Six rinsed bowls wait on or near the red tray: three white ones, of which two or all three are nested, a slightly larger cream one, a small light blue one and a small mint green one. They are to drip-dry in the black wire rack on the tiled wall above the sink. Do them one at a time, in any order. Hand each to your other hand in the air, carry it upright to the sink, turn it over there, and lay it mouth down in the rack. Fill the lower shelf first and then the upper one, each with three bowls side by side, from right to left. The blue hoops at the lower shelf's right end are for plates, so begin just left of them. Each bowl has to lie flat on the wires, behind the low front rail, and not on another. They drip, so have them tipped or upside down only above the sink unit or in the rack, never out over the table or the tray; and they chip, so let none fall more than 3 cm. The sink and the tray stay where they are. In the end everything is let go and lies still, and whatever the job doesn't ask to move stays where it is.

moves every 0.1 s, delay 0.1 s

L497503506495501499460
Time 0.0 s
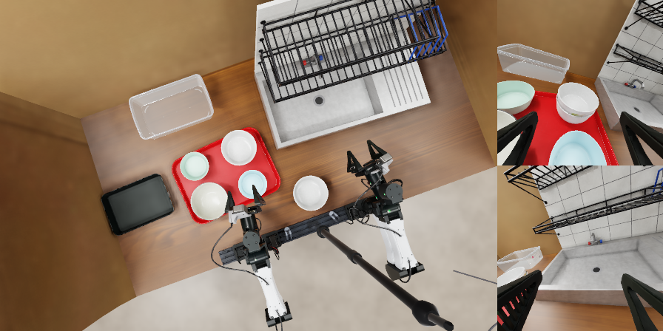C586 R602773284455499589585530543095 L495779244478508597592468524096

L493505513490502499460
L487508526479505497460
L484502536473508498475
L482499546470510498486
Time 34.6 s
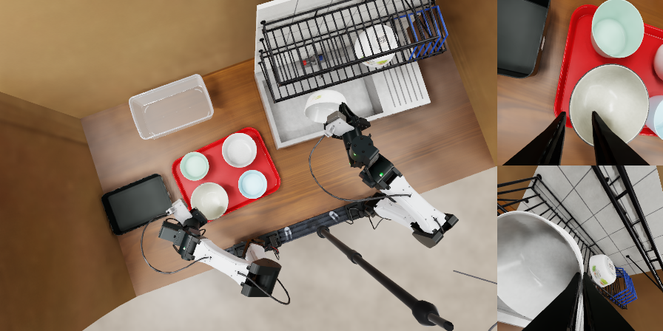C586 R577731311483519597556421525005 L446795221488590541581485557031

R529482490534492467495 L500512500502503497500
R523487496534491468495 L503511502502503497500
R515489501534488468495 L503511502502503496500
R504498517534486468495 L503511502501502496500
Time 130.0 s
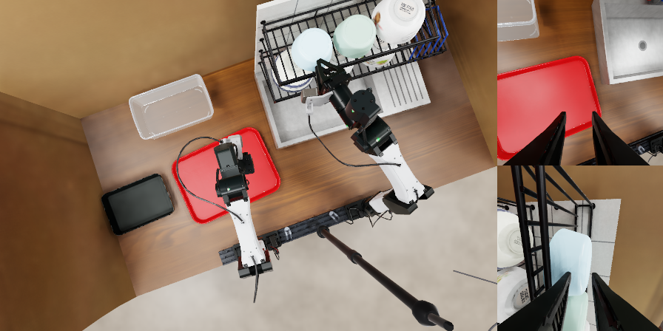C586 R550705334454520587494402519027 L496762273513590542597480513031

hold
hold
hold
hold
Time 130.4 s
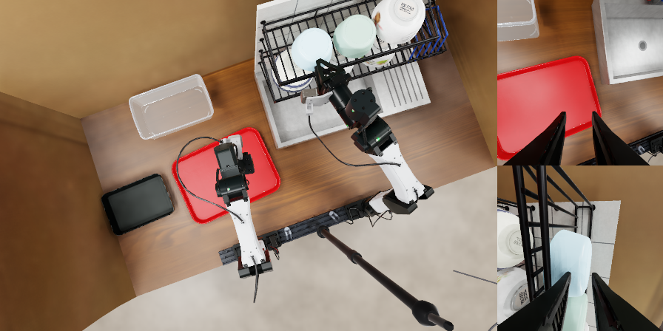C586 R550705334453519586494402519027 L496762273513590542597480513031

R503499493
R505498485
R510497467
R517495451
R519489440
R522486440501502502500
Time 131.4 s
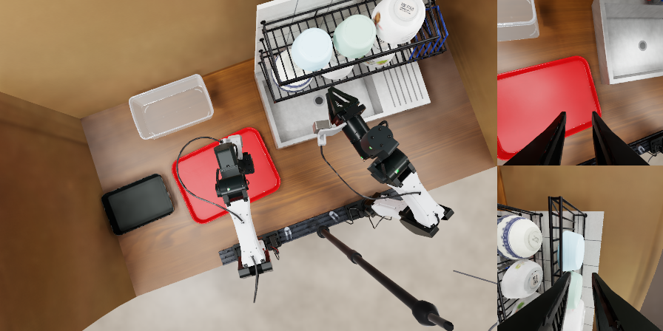C586 R556699312451516586495401516027 L496762273513590542597480513031

R505513495497503499500
R504510494497502499500
R504509494498502500500
R504507494
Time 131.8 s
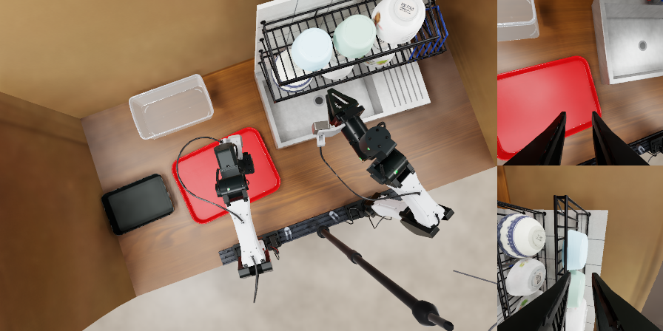C586 R557701312453518586493402517027 L496762273513590542597480513031

R504505494
R503500496
R502499498
hold
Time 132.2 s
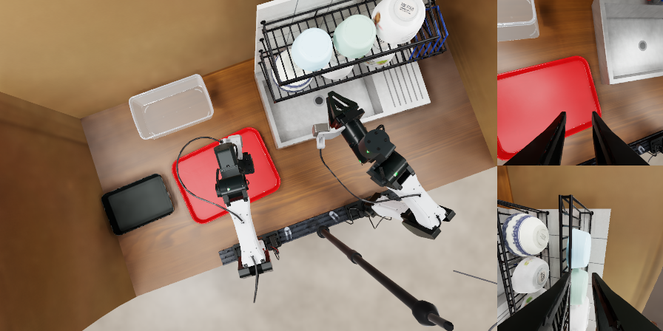C586 R558702310454519587494402518027 L496762273513590542597480513031

hold
hold
hold
hold
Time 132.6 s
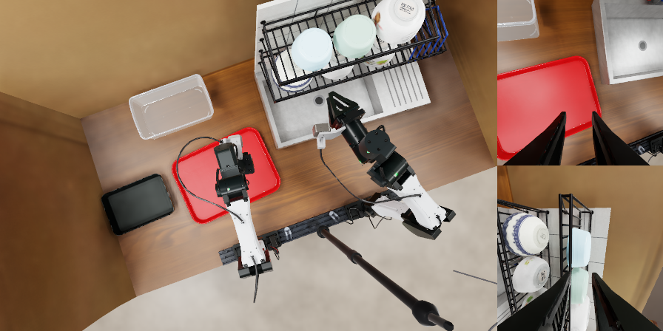C586 R558702310454519587494402518027 L496762273513590542597480513031

hold
hold
hold
hold
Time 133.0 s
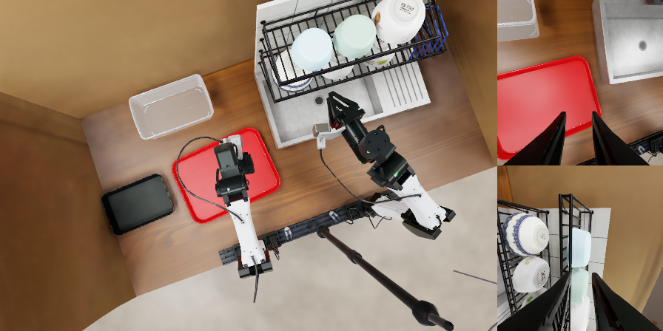C586 R558702310454519587494402518027 L496762273513590542597480513031

hold
hold
hold
hold
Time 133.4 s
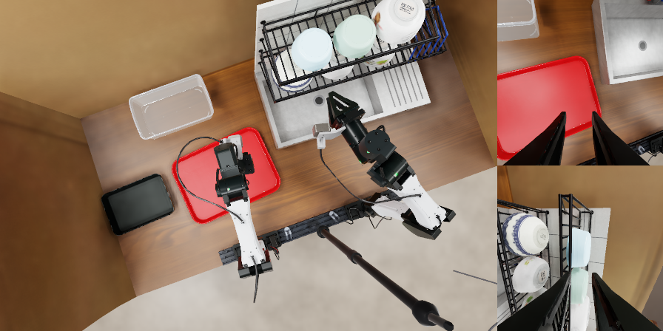C586 R558702310454519587494402518027 L496762273513590542597480513031

hold
hold
hold
hold
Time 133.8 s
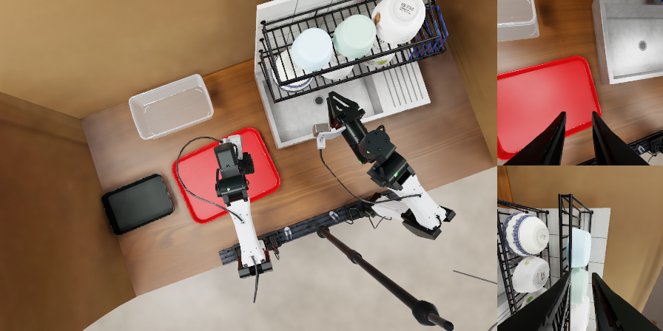C586 R558702310454519587494402518027 L496762273513590542597480513031

done
